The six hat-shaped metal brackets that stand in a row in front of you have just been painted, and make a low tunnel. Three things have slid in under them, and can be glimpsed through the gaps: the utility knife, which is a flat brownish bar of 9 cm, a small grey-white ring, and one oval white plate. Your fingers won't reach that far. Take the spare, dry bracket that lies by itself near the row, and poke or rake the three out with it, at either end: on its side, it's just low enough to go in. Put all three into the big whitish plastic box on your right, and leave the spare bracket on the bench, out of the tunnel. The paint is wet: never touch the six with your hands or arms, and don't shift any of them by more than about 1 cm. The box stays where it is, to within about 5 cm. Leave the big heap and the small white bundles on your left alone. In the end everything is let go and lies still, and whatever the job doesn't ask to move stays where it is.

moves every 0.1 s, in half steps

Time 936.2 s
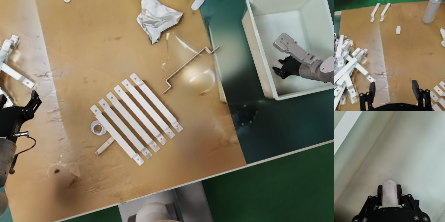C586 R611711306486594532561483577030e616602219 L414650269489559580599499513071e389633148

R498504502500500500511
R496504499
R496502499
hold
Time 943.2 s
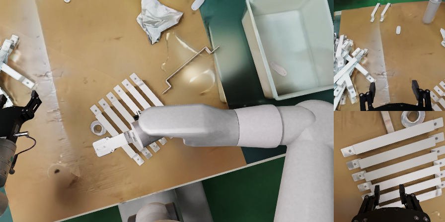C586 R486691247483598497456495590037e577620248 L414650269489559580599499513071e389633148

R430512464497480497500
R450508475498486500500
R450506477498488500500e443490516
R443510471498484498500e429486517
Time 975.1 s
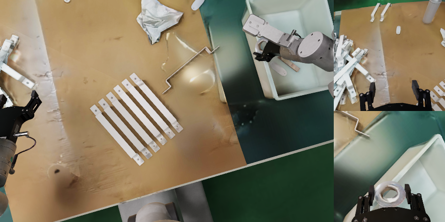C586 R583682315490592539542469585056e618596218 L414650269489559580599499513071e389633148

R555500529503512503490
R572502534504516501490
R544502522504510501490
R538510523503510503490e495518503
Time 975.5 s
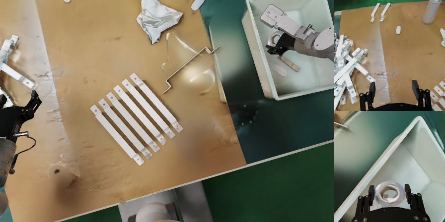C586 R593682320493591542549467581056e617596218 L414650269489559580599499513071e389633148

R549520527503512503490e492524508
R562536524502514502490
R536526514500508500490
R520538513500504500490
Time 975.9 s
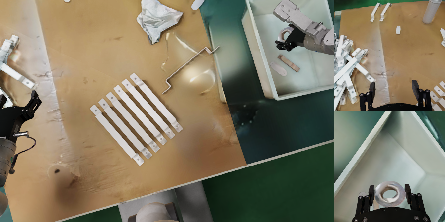C586 R604685325495590544556466576056e616600220 L414650269489559580599499513071e389633148

R512560511502504502490
R517578506
R508554500
R500554498
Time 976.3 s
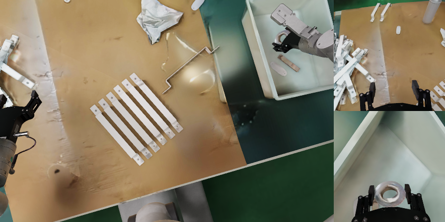C586 R607697327495589545558466574056e613606223 L414650269489559580599499513071e389633148

R496566501
R495576495
R493560494
R497546497
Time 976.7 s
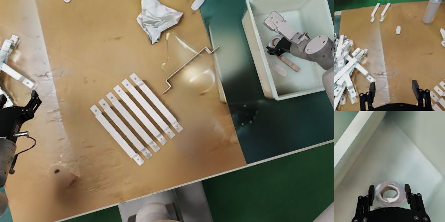C586 R607708327495589545558466574056e610611226 L414650269489559580599499513071e389633148

R497528497500500500514
R497514497500500500513
R497504497500500500512
R496502499
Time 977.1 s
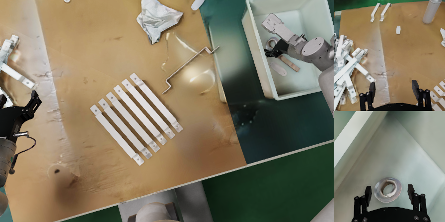C586 R606710327496589545558465574068e609612226 L414650269489559580599499513071e389633148

R496502499
R500502498
hold
R500476500
R498450500
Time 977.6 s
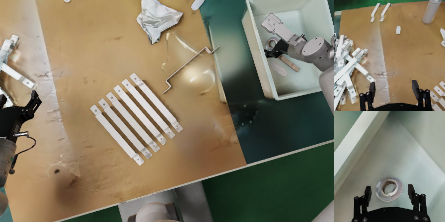C586 R606708326496590544558466574068e610610225 L414650269489559580599499513071e389633148

R501420504
R501406506
R503398507
R503400507e519472478
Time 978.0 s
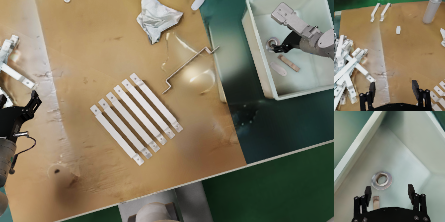C586 R606691326496590544558466574068e615603222 L414650269489559580599499513071e389633148

R503400507e517476479
R502408502
R502444500
R501472506
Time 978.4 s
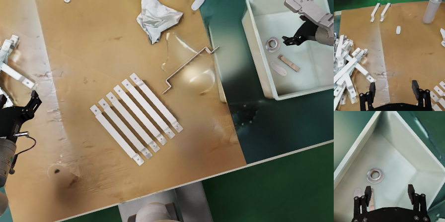C586 R606677326496589545558466574068e617599219 L414650269489559580599499513071e389633148

R500496502
R500496502
hold
hold
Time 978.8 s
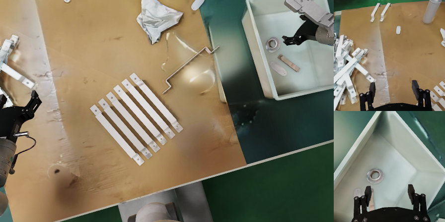C586 R606677326496589545558466574068e617599219 L414650269489559580599499513071e389633148

hold
hold
hold
hold
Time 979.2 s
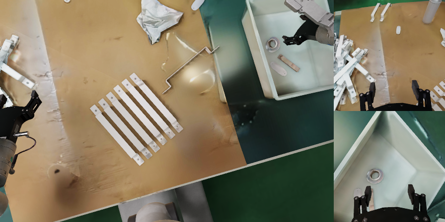C586 R606677327496589545558466574068e617599219 L414650269489559580599499513071e389633148

hold
hold
hold
hold
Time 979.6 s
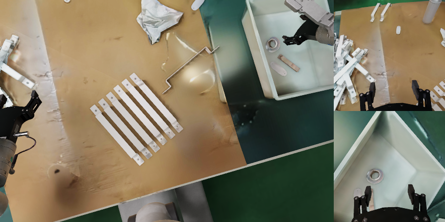C586 R606677327496589545558466574068e617599219 L414650269489559580599499513071e389633148

done
